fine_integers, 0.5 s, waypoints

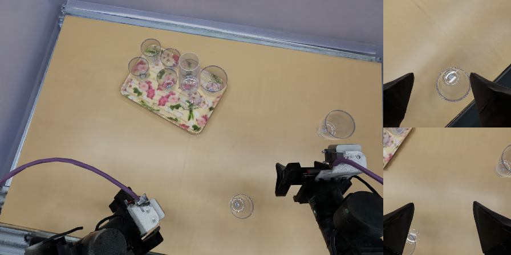R 324 -240 208, 84 17 -52, 20 -98 -1, 83. L 159 84 124, 51 -51 -69, -70 -71 2, 80. Camera 234 -11 757, 24 4 -97, 16 -99 0
32375,-23954,20807,-26364,-2553,-14840,8302,15909,8425,12442,24431,-9865,10341,8039

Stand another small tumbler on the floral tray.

32374,-23954,20806,-26377,-2573,-14812,8290,12994,8624,12132,24741,-10156,10030,8132
